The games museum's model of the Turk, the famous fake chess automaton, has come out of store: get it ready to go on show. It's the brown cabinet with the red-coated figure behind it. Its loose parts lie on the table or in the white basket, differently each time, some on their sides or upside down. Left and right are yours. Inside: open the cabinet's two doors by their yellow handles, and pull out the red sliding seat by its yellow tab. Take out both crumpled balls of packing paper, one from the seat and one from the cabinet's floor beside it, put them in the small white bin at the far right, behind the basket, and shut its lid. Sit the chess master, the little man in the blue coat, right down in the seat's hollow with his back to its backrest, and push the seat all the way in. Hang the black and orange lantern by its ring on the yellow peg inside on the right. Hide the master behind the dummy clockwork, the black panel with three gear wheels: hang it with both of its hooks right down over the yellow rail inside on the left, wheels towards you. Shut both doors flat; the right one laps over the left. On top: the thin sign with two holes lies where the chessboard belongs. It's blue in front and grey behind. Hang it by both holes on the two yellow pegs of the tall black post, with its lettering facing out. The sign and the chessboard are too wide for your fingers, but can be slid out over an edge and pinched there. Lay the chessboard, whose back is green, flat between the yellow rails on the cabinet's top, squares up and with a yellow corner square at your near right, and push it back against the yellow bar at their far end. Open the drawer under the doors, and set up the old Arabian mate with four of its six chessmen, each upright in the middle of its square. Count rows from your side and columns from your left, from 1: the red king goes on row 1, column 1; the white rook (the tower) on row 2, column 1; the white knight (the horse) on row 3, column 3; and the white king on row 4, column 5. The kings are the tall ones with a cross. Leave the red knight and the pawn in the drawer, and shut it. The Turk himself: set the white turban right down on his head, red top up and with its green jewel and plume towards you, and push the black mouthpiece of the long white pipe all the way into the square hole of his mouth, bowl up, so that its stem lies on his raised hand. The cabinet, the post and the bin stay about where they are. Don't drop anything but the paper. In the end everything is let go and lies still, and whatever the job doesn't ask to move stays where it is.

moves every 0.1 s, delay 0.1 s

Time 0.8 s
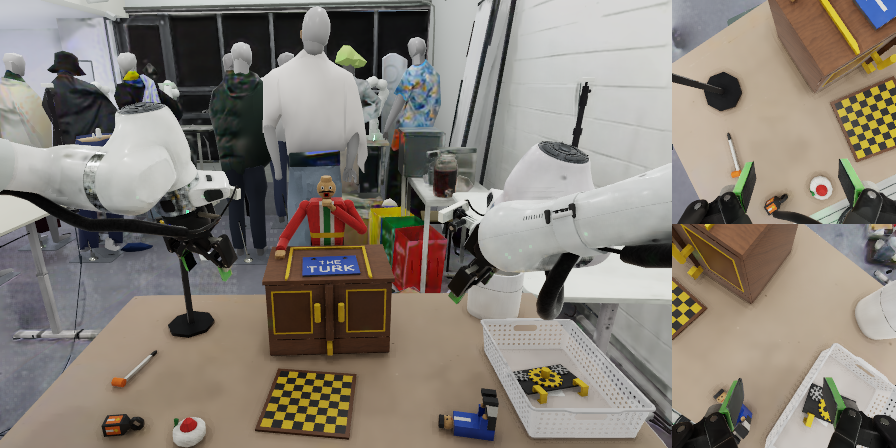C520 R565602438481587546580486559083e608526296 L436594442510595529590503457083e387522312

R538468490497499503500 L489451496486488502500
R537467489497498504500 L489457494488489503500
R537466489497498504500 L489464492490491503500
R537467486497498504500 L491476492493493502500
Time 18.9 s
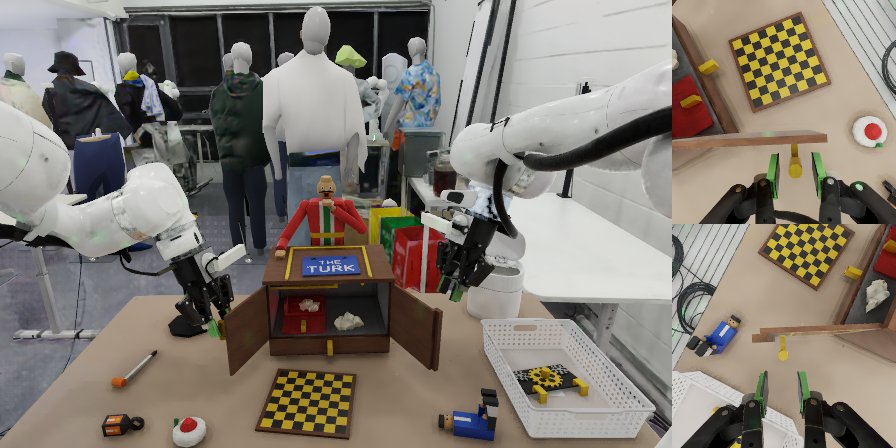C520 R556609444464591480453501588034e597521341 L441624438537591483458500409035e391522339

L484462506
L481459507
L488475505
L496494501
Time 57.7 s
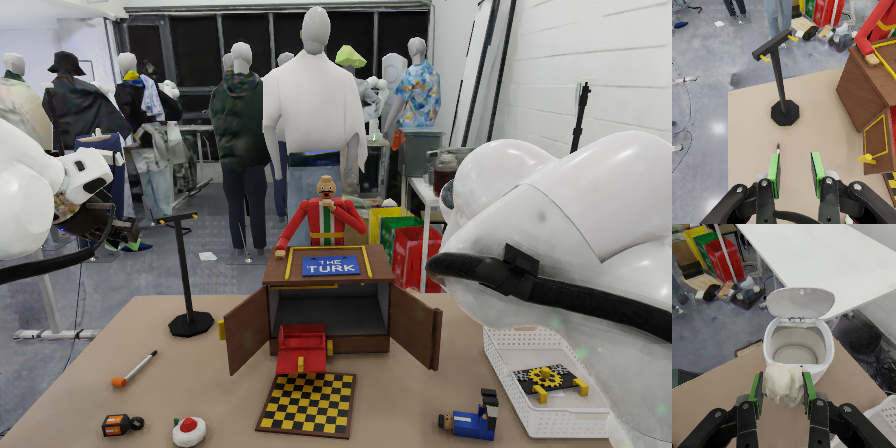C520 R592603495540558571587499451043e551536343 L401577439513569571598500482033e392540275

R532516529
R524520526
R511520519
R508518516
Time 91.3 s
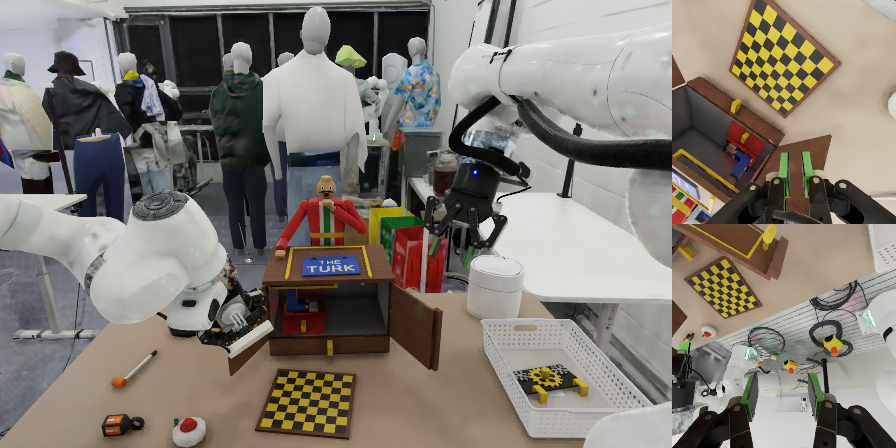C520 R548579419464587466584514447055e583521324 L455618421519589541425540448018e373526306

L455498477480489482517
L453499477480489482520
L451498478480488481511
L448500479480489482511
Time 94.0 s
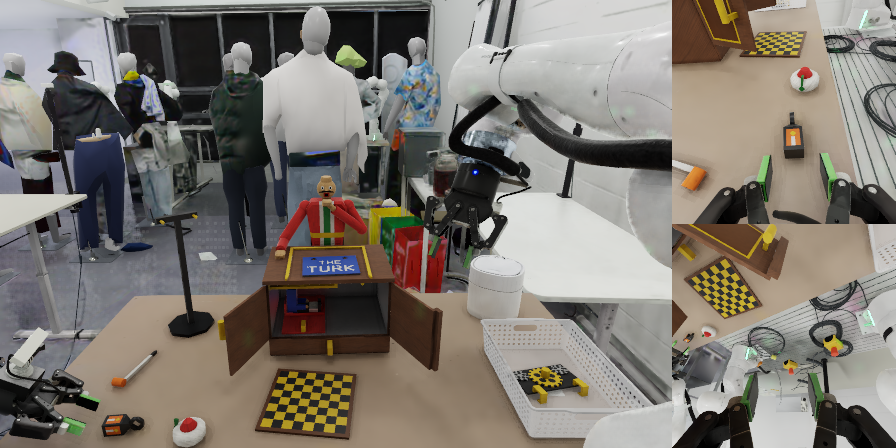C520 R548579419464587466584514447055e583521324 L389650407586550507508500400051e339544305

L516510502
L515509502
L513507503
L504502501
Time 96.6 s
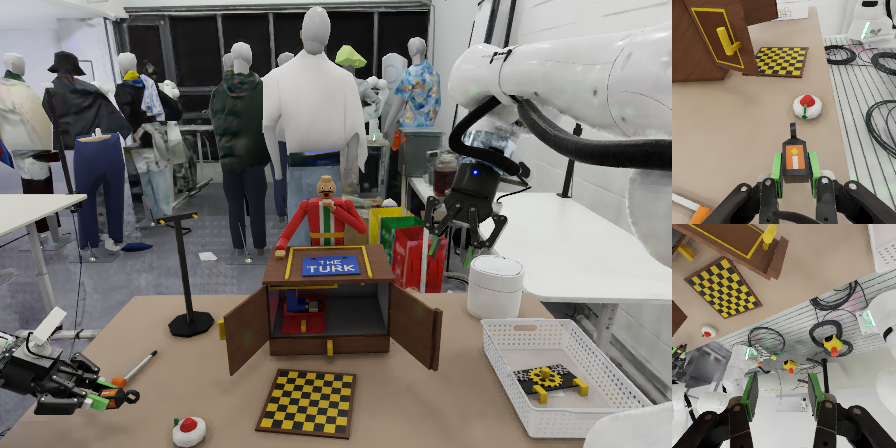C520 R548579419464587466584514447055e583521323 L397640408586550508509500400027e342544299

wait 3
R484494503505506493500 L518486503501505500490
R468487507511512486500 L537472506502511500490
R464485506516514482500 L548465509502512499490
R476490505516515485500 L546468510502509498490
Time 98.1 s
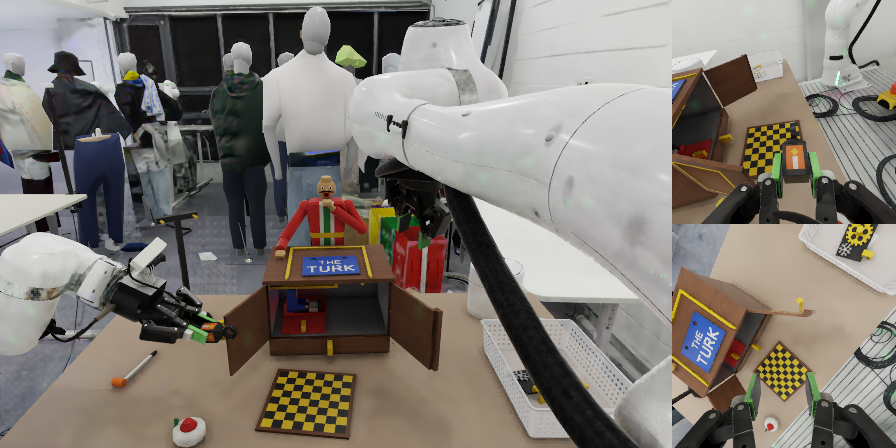C520 R533569425503592538553531421050e561539288 L446608414591539484480506402027e335544323

R493492496523509500500e492537461 L547474510495504494490
R493492494523508501500 L548474510494505493490
R491489491523507501500 L548474511493505492490e508503551
R489486490523507501500 L549474510492505492490e510505551
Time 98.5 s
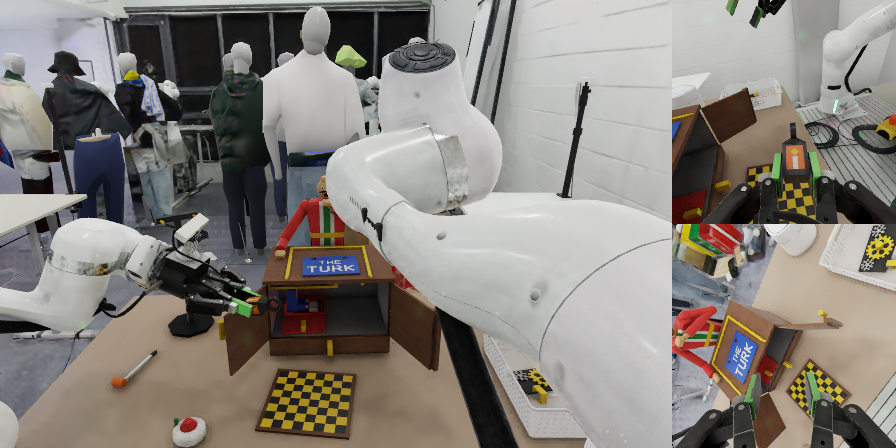C520 R530564423511575566543556429050e557556272 L467596417593528474473501404027e337543341

R485480487524505504500 L548475511491504493490
R483476483524503505500 L548474512491504493490
R488487497516501504500 L547475514491503495490
R494501514509500502500 L547475515490503495490
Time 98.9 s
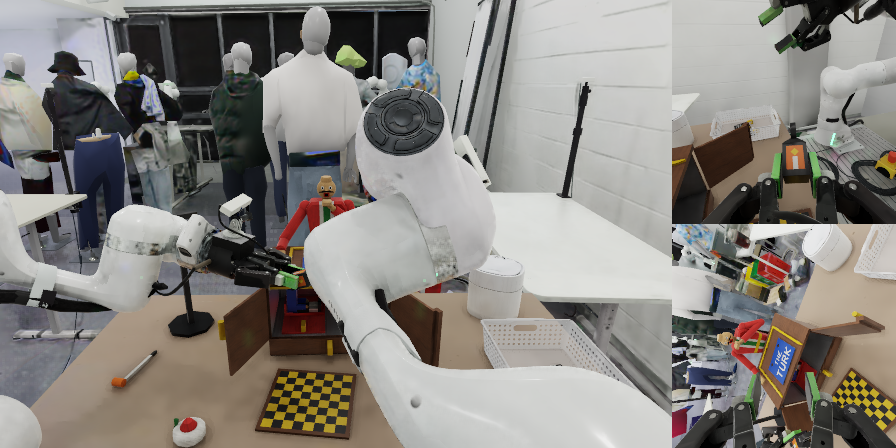C520 R524555417512549586536579450050e554575262 L487585420593515466466492406027e344545361

R499504525504500501500e493488509 L546474518491502497490
R497501517504500501500e496490507 L546474519491502498490
R495502503 L545474521490501500490e533506532
R497502499 L544474522490500501490e534507529
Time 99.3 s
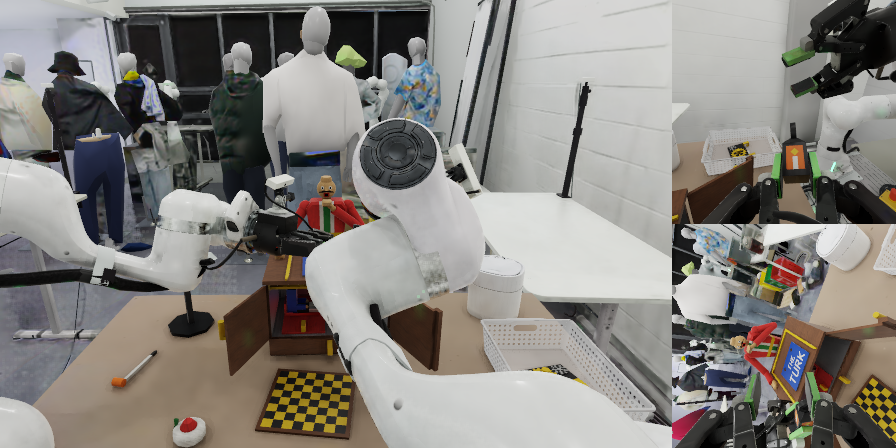C520 R524556423512543590534583456050e552575263 L507574427592506461463481409027e357546375

L538478521492499501490
L532482518493500501490
L521489513495500501490
L516491510496500501490
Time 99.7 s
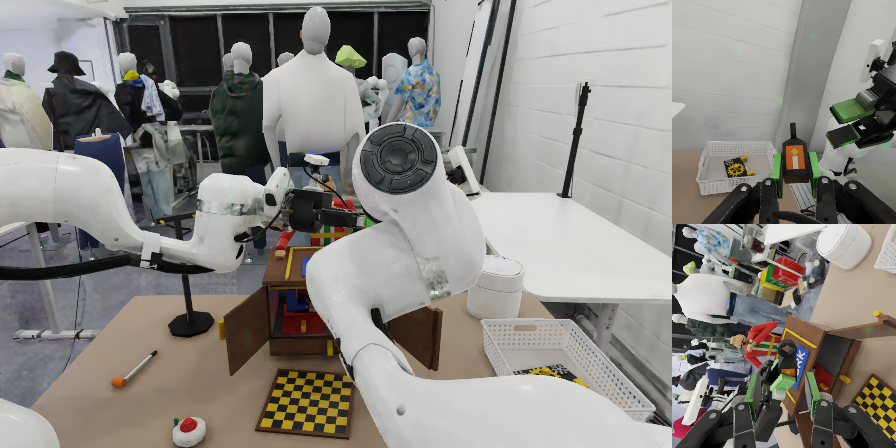C520 R523556423511542590534583456050e553575263 L522565434592502461464470412027e369548384

L506497504
Re503495500 L501501503
Re503495500 L498503501
hold
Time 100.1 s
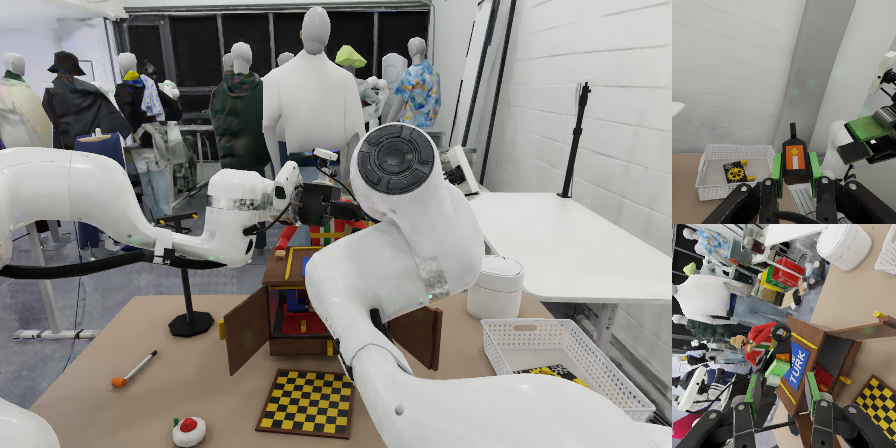C520 R523556423512542590534583456050e553575263 L525563436592502461464468413027e372548386

hold
hold
hold
hold
hold
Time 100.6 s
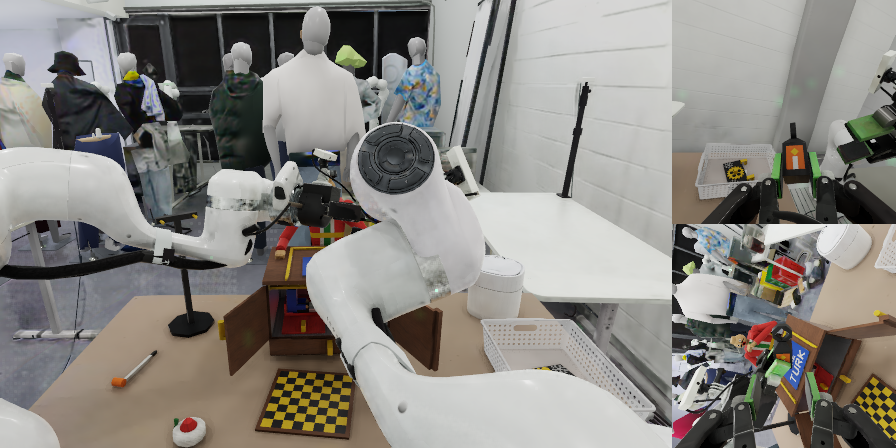C520 R523556423512543590534583456050e553574263 L524563436592502461464468413027e372548386

hold
R504503510499500499500
R507506519
R507507524
R503505517
R500505510
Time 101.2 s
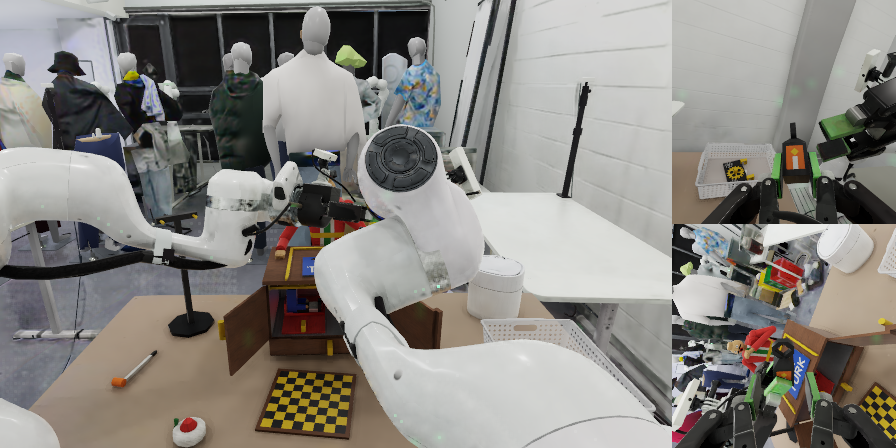C520 R526558431513543589534583455050e551570266 L524564436592502461464468413027e372548386

R499505509
R500505511
R500504510
R499503507
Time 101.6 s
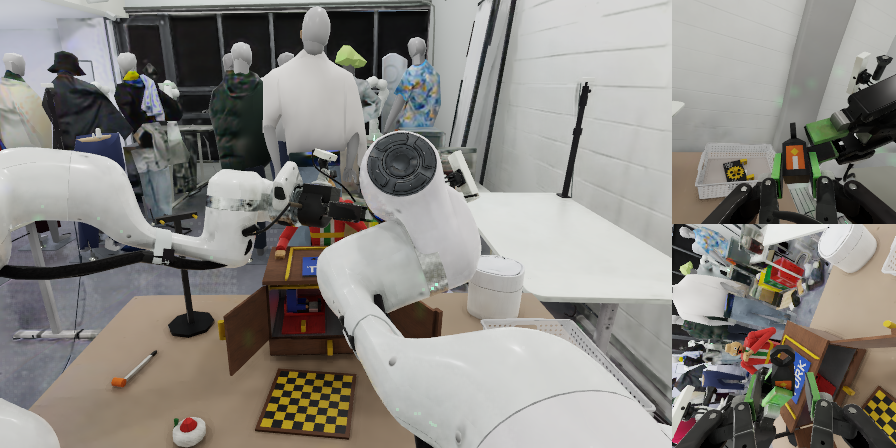C520 R527560434512543589534583455050e550568268 L524564436592502461464468413027e372548386

R498503506
R499503507
R499503508
R499502506
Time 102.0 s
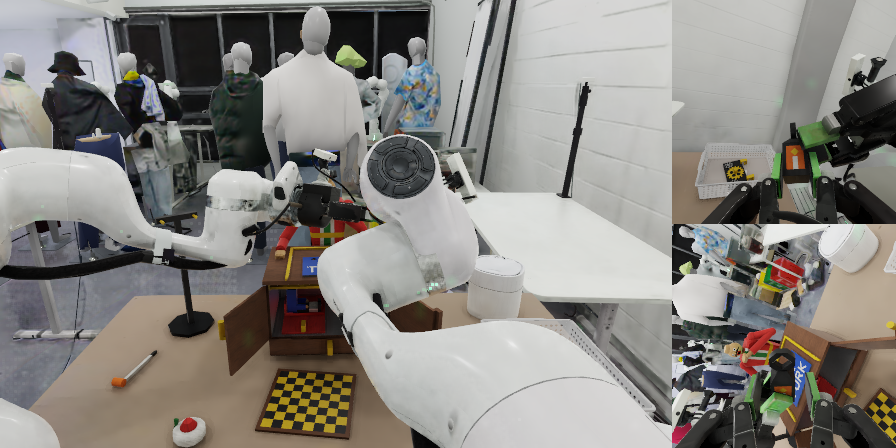C520 R527561436512543589534583455050e549567269 L524564436592502461464468413027e372548386

R498500503
R498500501500500499460
R498500501500500499460
R499501501500500500460
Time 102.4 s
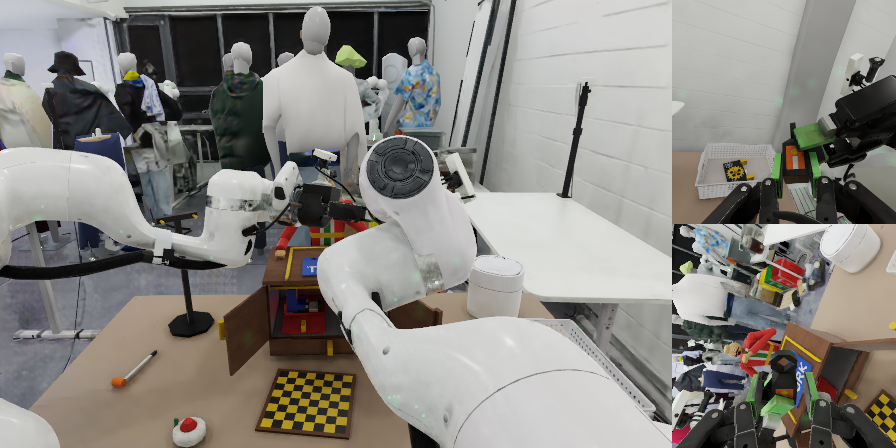C520 R527561436512543589535582456043e549567270 L524564436592502461464468413027e372548386

R500500501500500500462
R499500501500500500471
R499500501500500500474
R499500501500500500474
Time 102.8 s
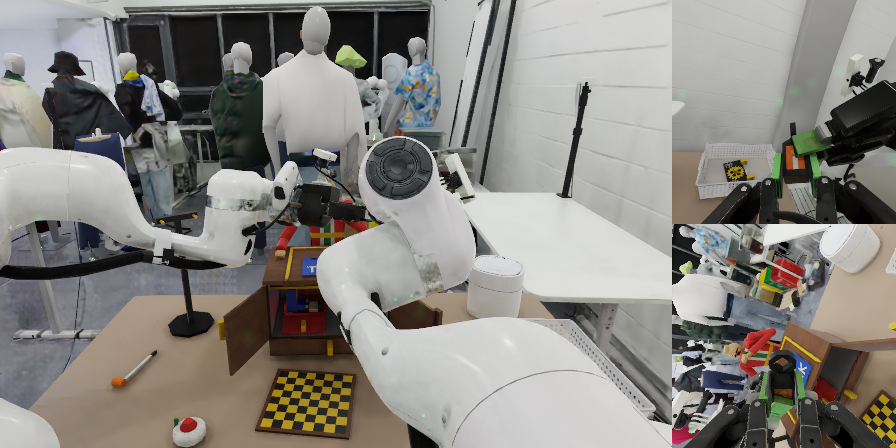C520 R527561436513543589535582455026e549567270 L524563436592502461464467413027e372548386

R500500500500500500474
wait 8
L501500499501500500516
L501500499501500500516
L501500499500500500516
L499499504500499500509
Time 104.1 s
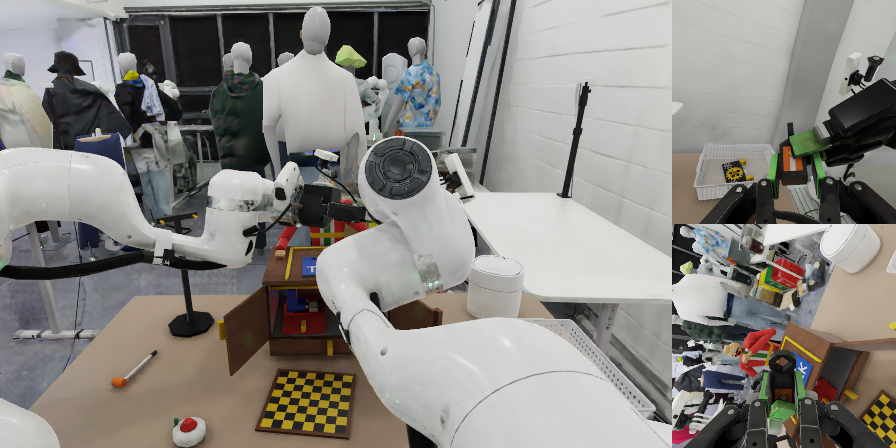C520 R526561436512543589535583456026e548567270 L525564435592502460463468413038e372548386

L497499505
L499499502
L500500500
hold
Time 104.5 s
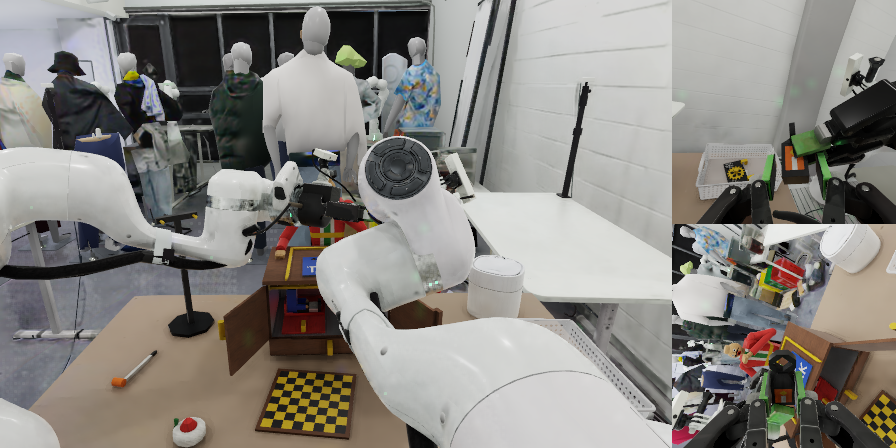C520 R527561436513543589535582456026e548567270 L525563436592502461464468412042e372548386

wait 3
L492500503
L485500506
L476500509
L476500508
L480499506
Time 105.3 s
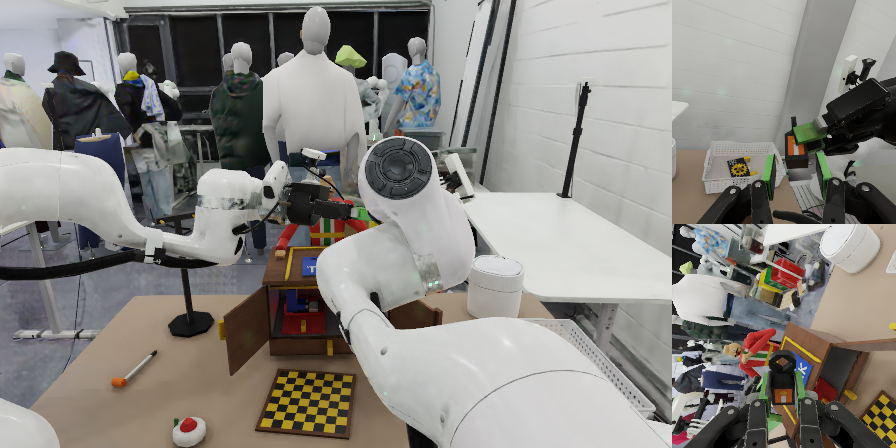C520 R527561436513543589535582456026e548567270 L518563439592502462464468412042e369548385

L490500501
L493500501
L492500502
L488500504
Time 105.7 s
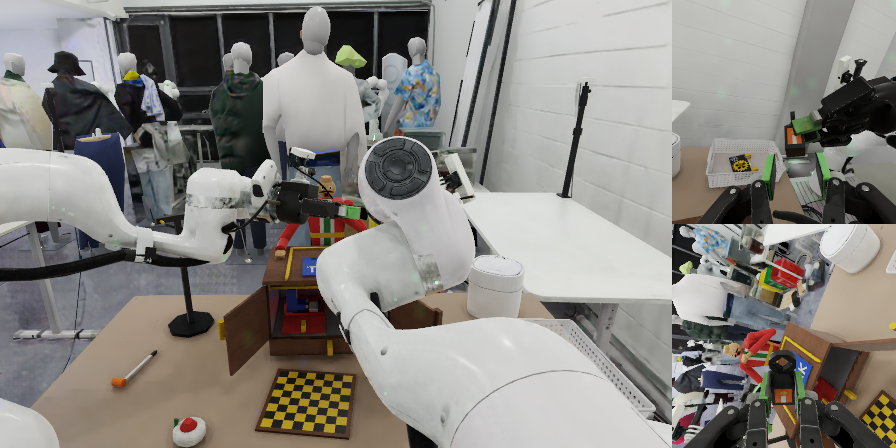C520 R527561436513543589535582456026e548567270 L513563441592502462464468412042e366548383

L490500502
L493500501
L494500501
L493500502
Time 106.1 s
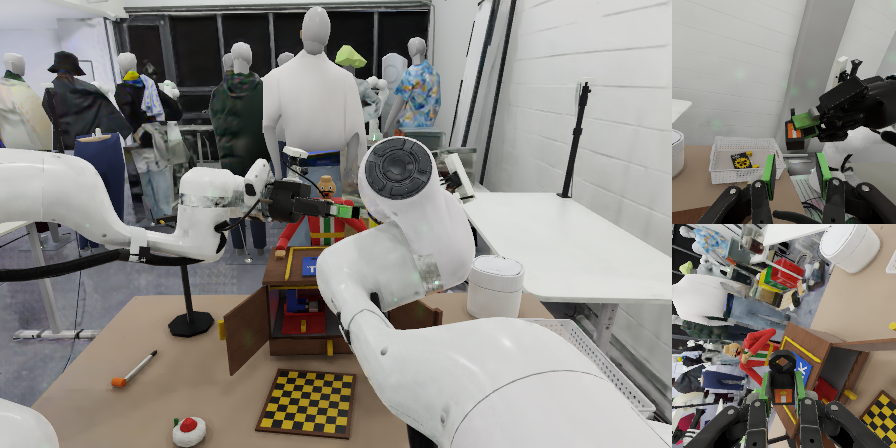C520 R527561436513543589535582456026e548567270 L509563442592502462464468412042e365548383

L493500502
L496500501
Le496505503
Le497505503
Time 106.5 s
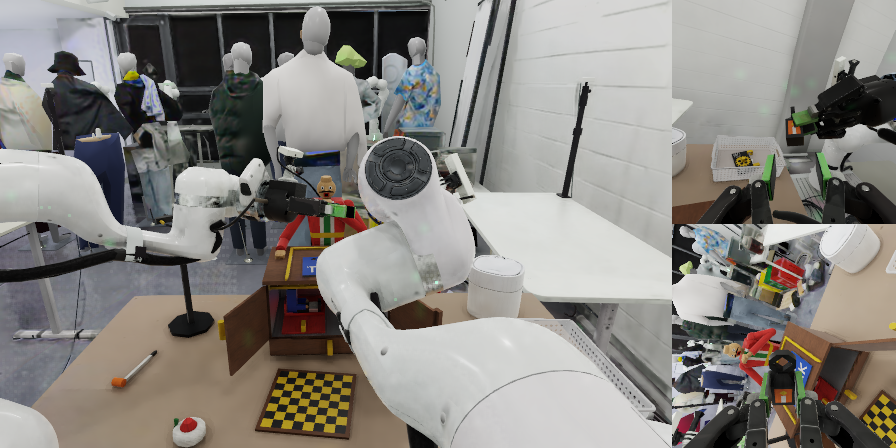C520 R527561436513543589535582456026e548567270 L507563443592502461464468412042e364548382

hold
hold
hold
hold
hold
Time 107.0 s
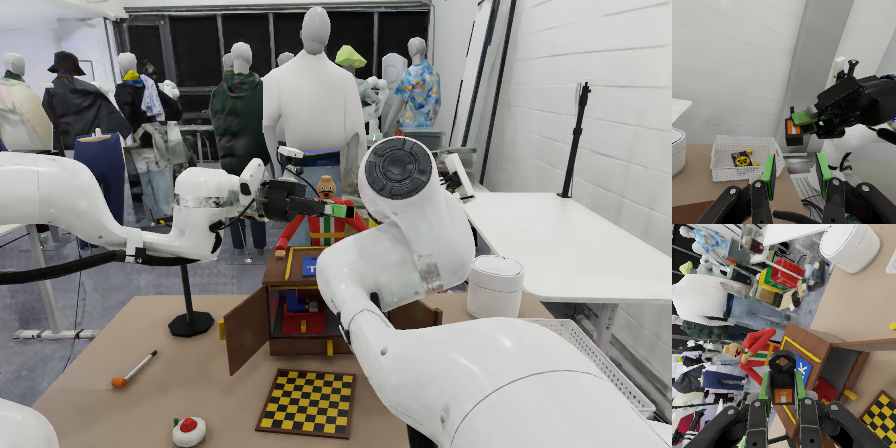C520 R527561436513543589535582456026e548567270 L507563443592502461464468412042e362548380

hold
R496523504500496488490 L479503499499491505500
R492547507500492476490 L458506498498482510500
R490561510501491472490 L443508493499478513500
R492556510501491473490 L447507491499479513500
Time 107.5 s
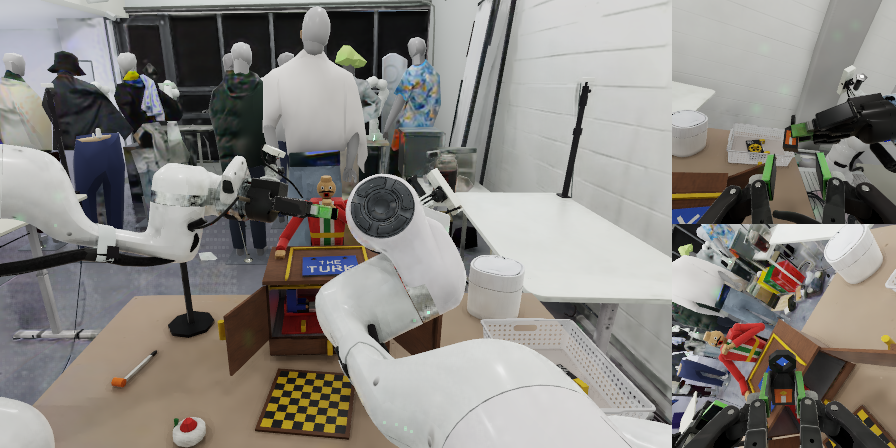C520 R524578438516540590561568460026e546569271 L493566443597513481487464408042e355542366

R491552511501491473490 L452504495499479511500
R490554511501491473490 L451506495498479512500e479493437
R491556511502491473490 L449508494498480512500
R492554511502492472490 L450505494499480512500
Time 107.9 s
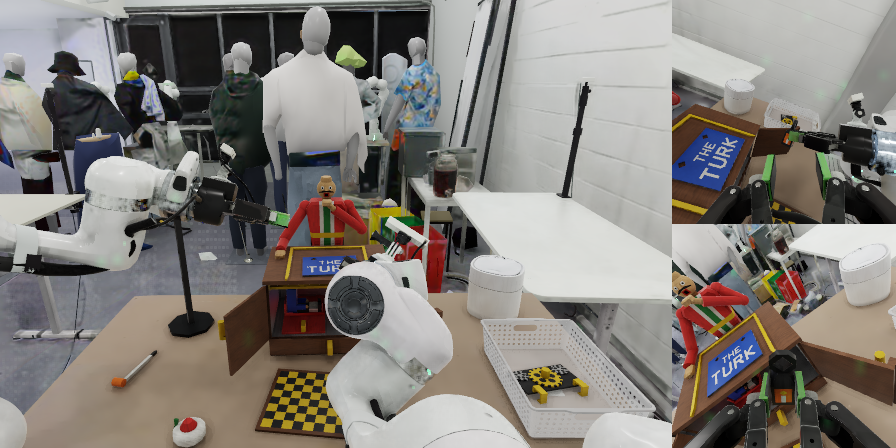C520 R520598441518534593586541469026e541574273 L475568443596528507518462409042e348535341

R492554511501492472490 L457506495499482510500
R491554511501492473490 L463506495499485509500
R493533517501494484490 L475504497499490506500
R498513522501498493490 L481503498499493505500
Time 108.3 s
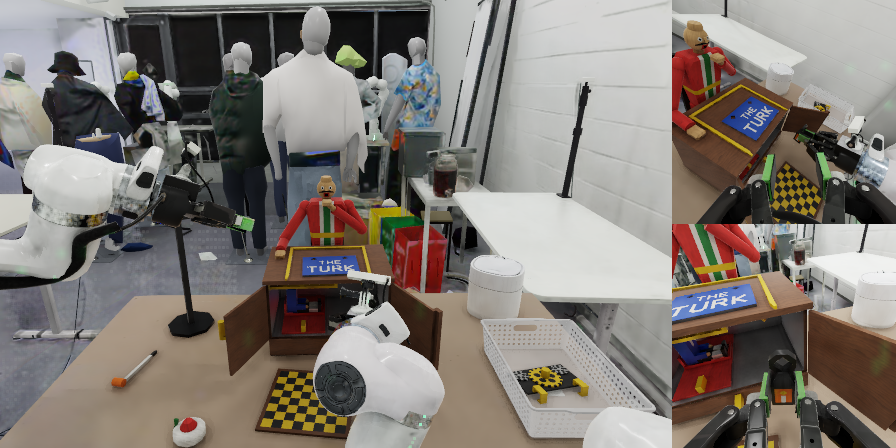C520 R516620445518526595598505481026e533585278 L458570442586541529544466417042e347534321

R499501521500499497490 L492501498500496503500
R498504514499499497490 L498501499
R500504505
R501502501
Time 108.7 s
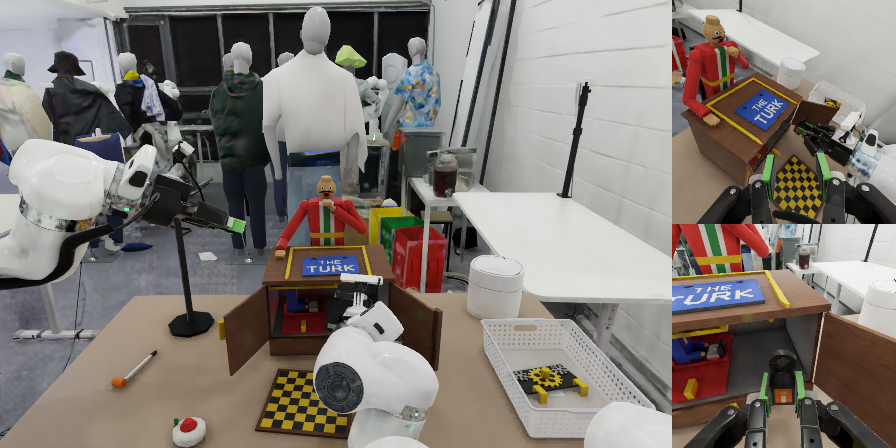C520 R515622451517525595598500483026e528587284 L455570441583544534550468420042e348534315

hold
R502500502
R502500502
hold
hold
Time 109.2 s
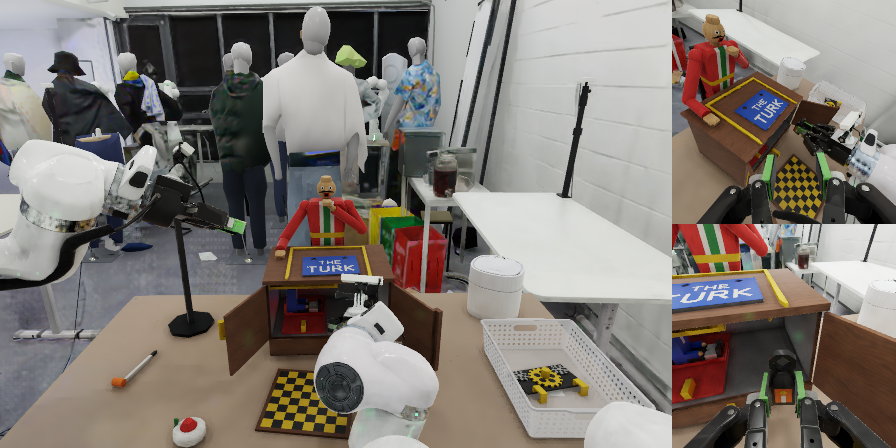C520 R515622452517525595598499482026e528587285 L455570441583544534550467420042e348534315

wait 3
R500499513
R499497527
R498497537
R498498536
